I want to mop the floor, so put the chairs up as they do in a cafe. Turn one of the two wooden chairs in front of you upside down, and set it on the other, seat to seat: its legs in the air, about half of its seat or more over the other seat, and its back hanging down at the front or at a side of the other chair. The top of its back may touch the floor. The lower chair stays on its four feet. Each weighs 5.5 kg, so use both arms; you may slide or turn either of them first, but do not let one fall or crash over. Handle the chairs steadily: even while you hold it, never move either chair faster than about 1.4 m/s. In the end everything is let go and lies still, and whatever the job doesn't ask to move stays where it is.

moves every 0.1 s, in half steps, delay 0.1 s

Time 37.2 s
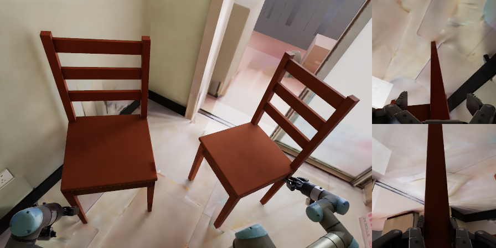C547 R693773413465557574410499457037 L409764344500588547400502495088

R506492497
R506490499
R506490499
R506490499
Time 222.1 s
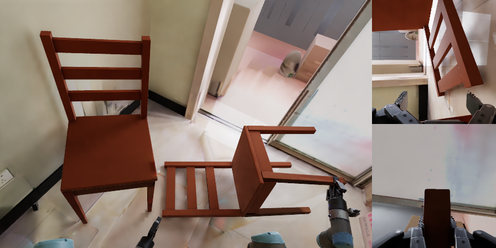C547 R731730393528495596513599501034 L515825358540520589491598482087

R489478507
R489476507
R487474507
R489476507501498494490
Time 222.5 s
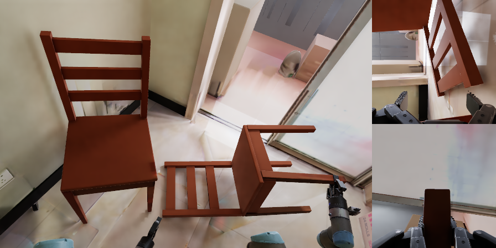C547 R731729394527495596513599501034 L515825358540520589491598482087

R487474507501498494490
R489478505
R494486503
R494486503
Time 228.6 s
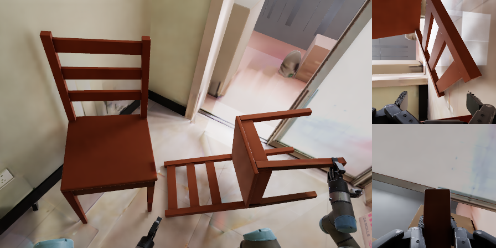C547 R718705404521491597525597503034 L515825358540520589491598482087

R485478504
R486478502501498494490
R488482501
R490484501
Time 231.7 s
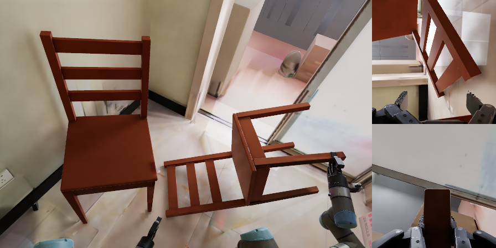C547 R712697406519489598529596505034 L515825358540520589491598482087

R478474502503498494490
R478474502503498494490
R484478502
R479476504501498494490
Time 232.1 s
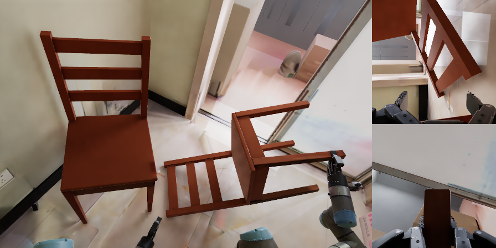C547 R710695407518488598530595506034 L515825358540520589491598482087

R477474504501498494490
R478474502501498494490
R477472504
R477472504503498494490
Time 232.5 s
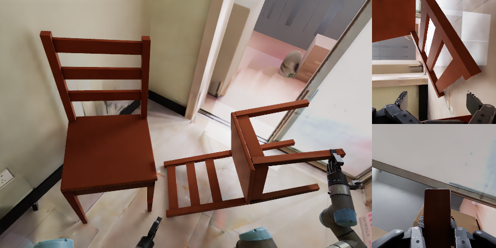C547 R708693407518489598532595505034 L515825358540520589491598482087

R477472504503498494490
R478474502503498494490
R482476502
R480474502501500494490
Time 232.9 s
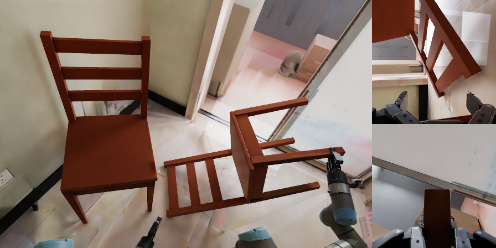C547 R706691408517488598533594506034 L515825358540520589491598482087

R478474502503500494490
R478474502503500494490
R478476502
R478474502501498494490
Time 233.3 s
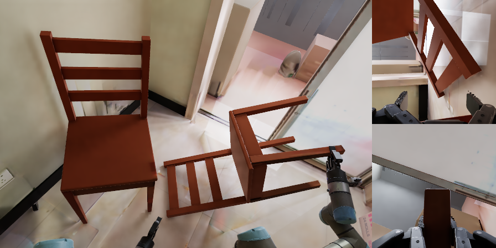C547 R704688408517487598534594507034 L515825358540520589491598482087

R478474502501498494490
R478474502501498494490
R480476502
R476474501503498494490
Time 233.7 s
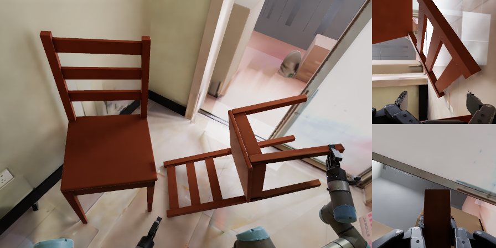C547 R702686409516487598535593507034 L515825358540520589491598482087

R476474501503498494490
R476474501503498494490
R480476502
R477474504503498494490
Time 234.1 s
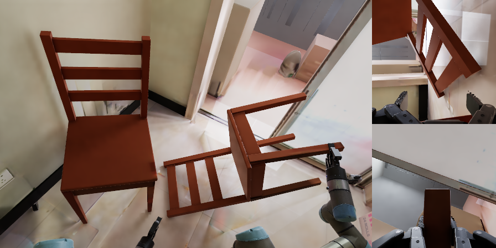C547 R700684409515486598536593508034 L515825358540520589491598482087

R476474501503498494490
R478474502503498494490
R482478502
R478476502501498494490
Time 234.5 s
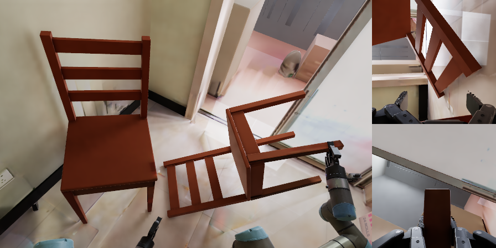C547 R698681409514485598538592509034 L515825358540520589491598482087

R478478500
R480480500503498494490
R482482500
R486484500
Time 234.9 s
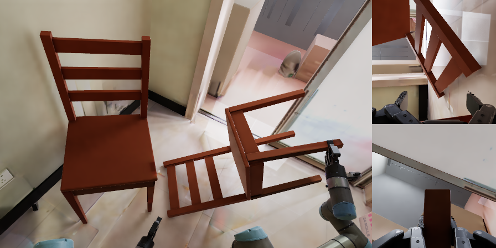C547 R696679409513484598539592509034 L515825358540520589491598482087

R492490501
R492490501
R492492499
R492492499
R492492499
R492492499
R492492499
R492492499
R492490499
R492490499
R492490499
R490490499
R488488499
R486484498
R482482498500500496490
R478478498
R476478497503500494490
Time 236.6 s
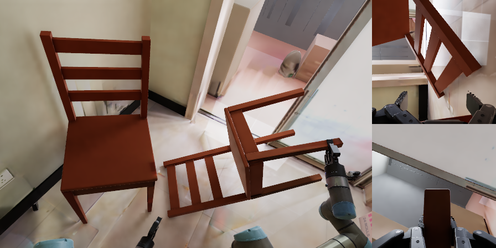C547 R695678409513485598539591509034 L515825358540520589491598482087

R476478497503500494490
R476478495503500494490
R474478495
R476478497
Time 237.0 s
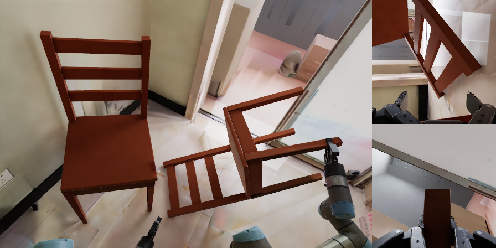C547 R692676409513484598541591510034 L515825358540520589491598482087

R476478497500498496490
R476478497503498494490
R474476497503498494490
R474476495503500494490
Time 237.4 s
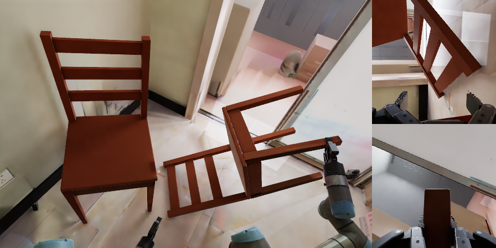C547 R690674408512483598542590510034 L515825358540520589491598482087

R474476497
R474478495501500494490
R476480497
R476480497
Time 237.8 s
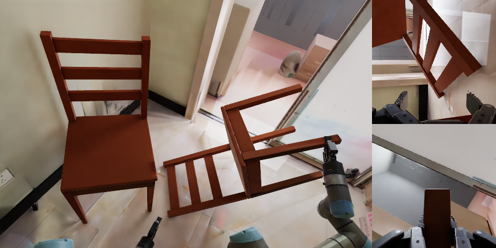C547 R688672408512483598543589510034 L515825358540520589491598482087

R476480497502498496490
R474478497503498494490
R474478495503498494490
R474478497503500494490
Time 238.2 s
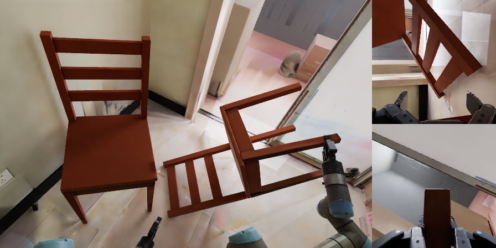C547 R686670408511482598545589511034 L515825358540520589491598482087

R472478497
R474480497
R474480495501498494490
R474480497501498494490
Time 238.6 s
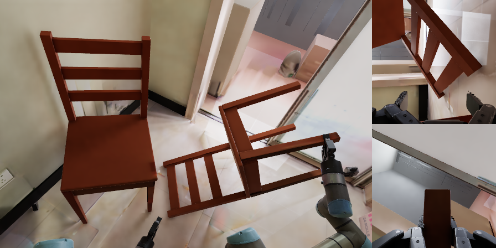C547 R683668407511481598546588511034 L515825358540520589491598482087

R474480497503498494490
R474478497
R474478495
R474478495500498496490
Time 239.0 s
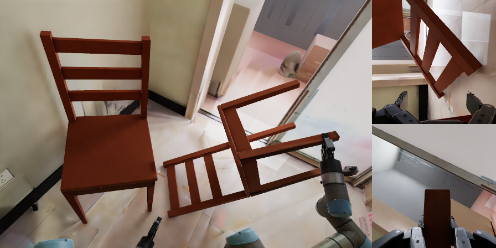C547 R680666407510481598547588512035 L515825358540520589491598482087

R474480495501498494490
R474480497501500494490
R472478495503500494490
R472478495
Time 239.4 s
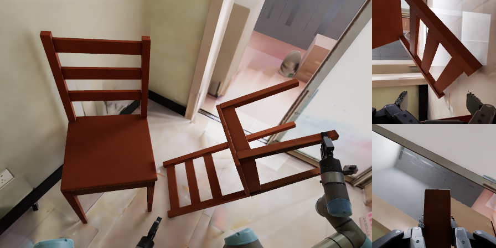C547 R677664406510480598548587512035 L515825358540520589491598482087

R474480495
R474480495503498494490
R474480497503498494490
R474480497503498494490
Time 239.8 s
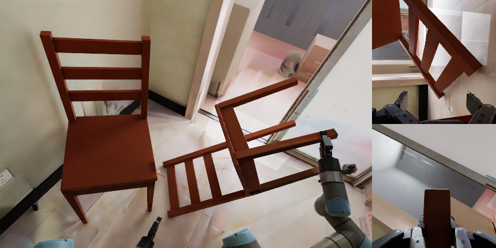C547 R675662406509479597550586514035 L515825358540520589491598482087

R476482497
R472480497501500494490
R472480495
R474480495
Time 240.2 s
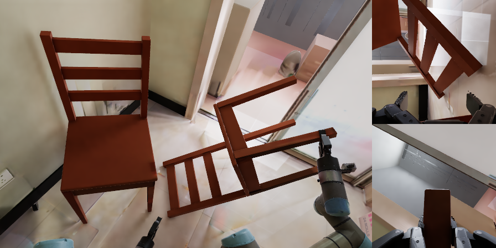C547 R672660405509479597551585513035 L515825358540520589491598482087

R474480495502498496490
R474480497
R474482497
R474482497503500494490
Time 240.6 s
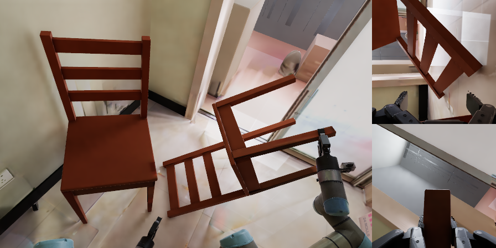C547 R669658405508479597551585514035 L515825358540520589491598482087

R478484496
R482486496
R486490496
R488492499
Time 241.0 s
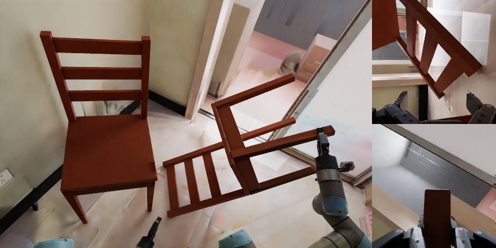C547 R668657405508478597553584514035 L515825358540520589491598482087

R488492499
R490492499
R490492499
R490492499
R490492499
R490492499
R490492499
R490492499
R490492499
R490492499
R488490499
R486490498
R482488498
R476484495502498496490
R476484495
R474484497503498494490
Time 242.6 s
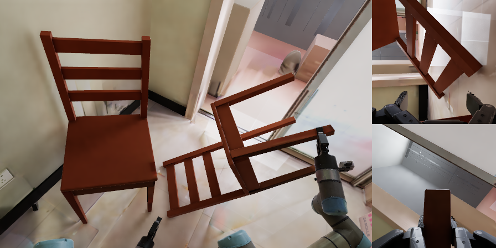C547 R666656404508478597553584515035 L515825358540520589491598482087

R472482497501498494490
R472482497501498494490
R472482497
R472482497503498494490
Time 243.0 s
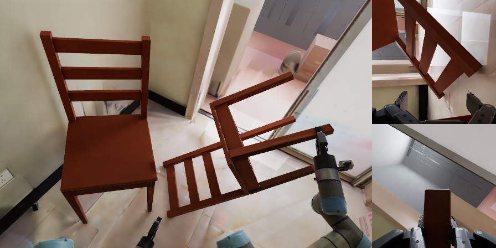C547 R664654404507478597554583515035 L515825358540520589491598482087

R472482497503498494490
R472482495503498494490
R470482495
R470482495
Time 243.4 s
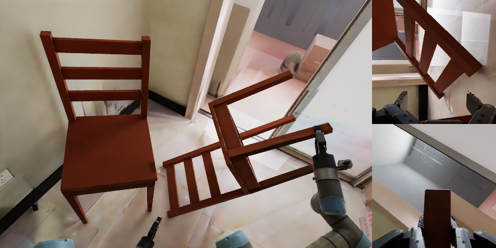C547 R661652403506477597555582516035 L515825358540520589491598482087

R472482497502498496490
R474484497
R474484497503498494490
R474484495503498494490
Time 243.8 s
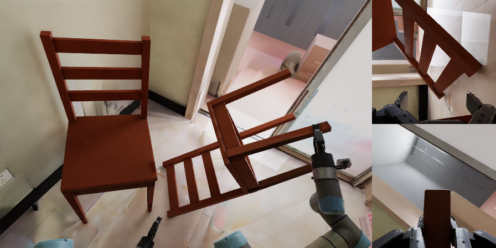C547 R658651403505476597556581517036 L515825358540520589491598482087

R474484495503500494490
R470484495
R470482495
R474486495500498496490
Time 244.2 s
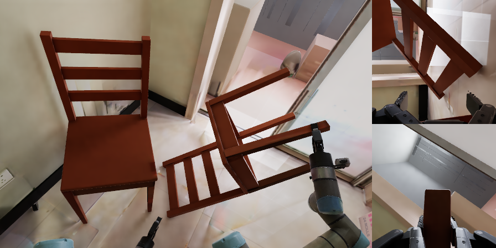C547 R655649402505475597558580517036 L515825358540520589491598482087

R474486495
R472484495
R472484495500500496490
R474486495
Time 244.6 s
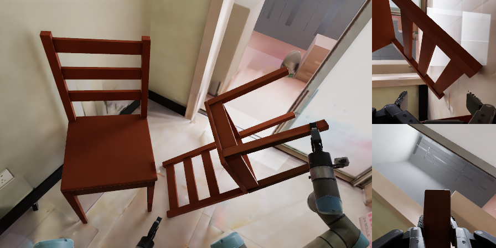C547 R652647402504476597558579518036 L515825358540520589491598482087

R474486495503500494490
R472486495
R472486495
R472486495
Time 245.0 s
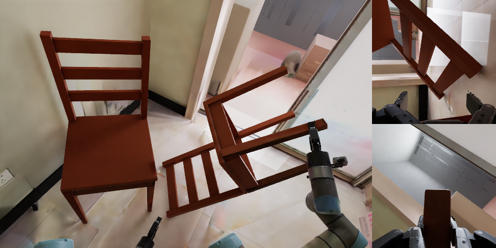C547 R650646401504475597560578518036 L515825358540520589491598482087

R480488498500500496490
R480490498
R480490498
R478488496
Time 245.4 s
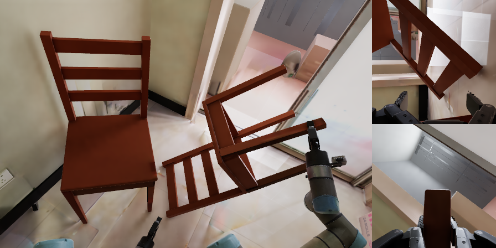C547 R648645401504475597560578517036 L515825358540520589491598482087

R480488498
R482490496
R480490496500498496490
R482490496
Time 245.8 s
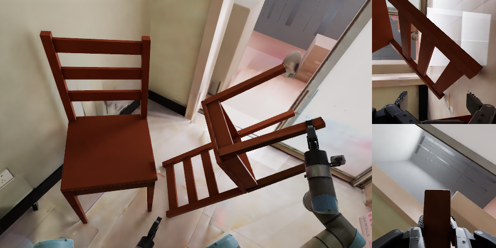C547 R646644400504475597560578518036 L515825358540520589491598482087

R484492498
R484490498
R482490498
R484490496502500496490
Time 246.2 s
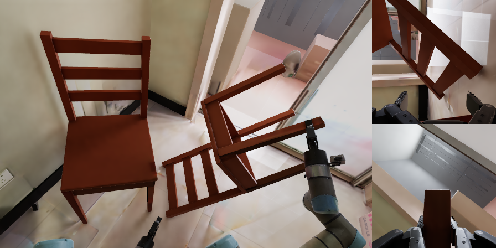C547 R645643400504475597561577518036 L515825358540520589491598482087

R484490496
R486492496
R482490496
R474484497
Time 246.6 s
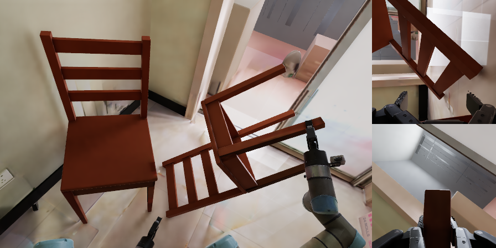C547 R645643400504475597561577518036 L515825358540520589491598482087

R480488498
R486490498
R484490498
R486492496
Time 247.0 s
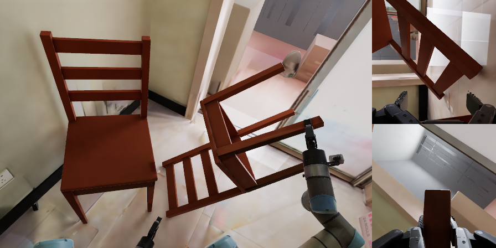C547 R644643400504474597562577518036 L515825358540520589491598482087

R484492496
R484492496
R486492496
R488494499
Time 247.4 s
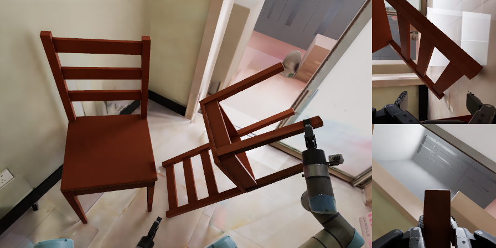C547 R643642400504474597562577518036 L515825358540520589491598482087

R492494499
R490494499
R490494499
R490496499
R490496499
R490496499
R490494499
R490494499
R490494499
R490494499
R490494499500498496490
R490494499
R492496499
R496498500
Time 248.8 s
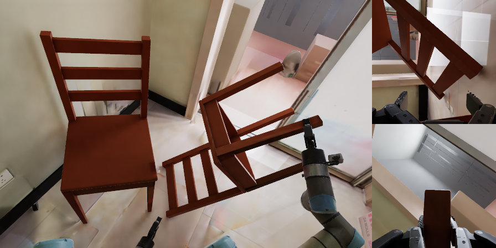C547 R642642400503474597562576518036 L515825358540520589491598482087

R496498500500498498490
R494498499
R494498499500496498490
R494496499
R494496499
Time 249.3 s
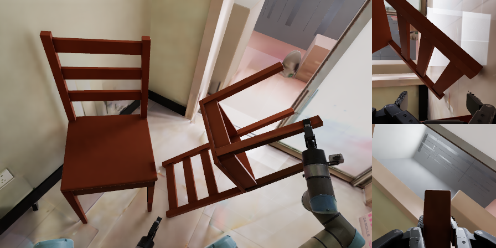C547 R642642400502475597562576519036 L515825358540520589491598482087

R494496499500496498490
R494496499
R494496499
R494498499
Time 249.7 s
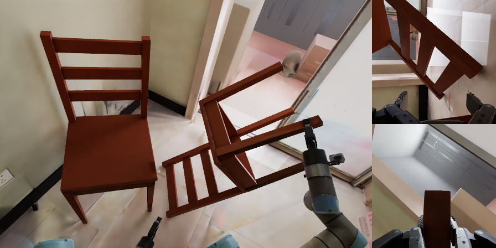C547 R642642400500475597562576520036 L515825358540520589491598482087

R494498499502498496490
R494498499
R494498499
R494496499
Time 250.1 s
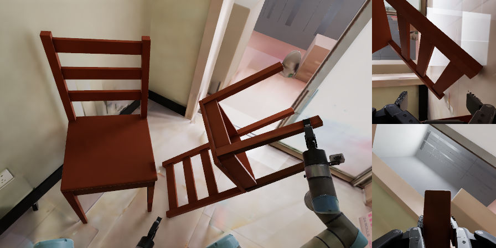C547 R642642400500474597562575520037 L515825358540520589491598482087

R492496497500496498490
R492496497
R494498497
R494496497
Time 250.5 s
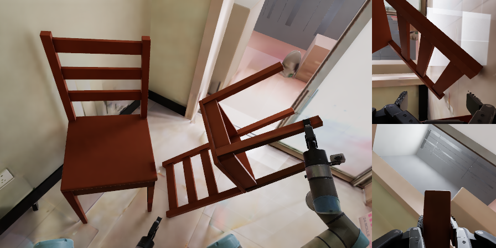C547 R642642399498474597562575521037 L515825358540520589491598482087

R494496497
R492496497
R492496497
R492496497500502498490
R492496495
R490496497
R490494497
R490496497
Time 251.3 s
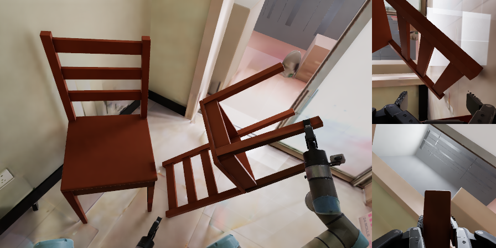C547 R642642399499475597562575520037 L515825358540520589491598482087

R490496499
R490496499
R492494499
R492494499
R492496499
R494496499
R494496499
R492496499
R492498499
R494498499
R494498499
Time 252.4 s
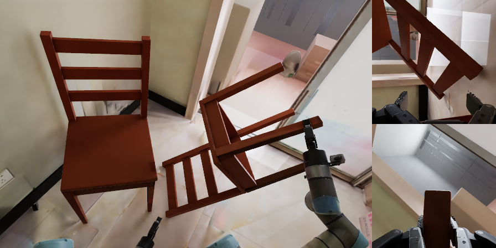C547 R642642399499475597562575520037 L515825358540520589491598482087

R492496499
R492496499
R492496497
R491498495
R491498493
R489496493
R491498495
R491498495
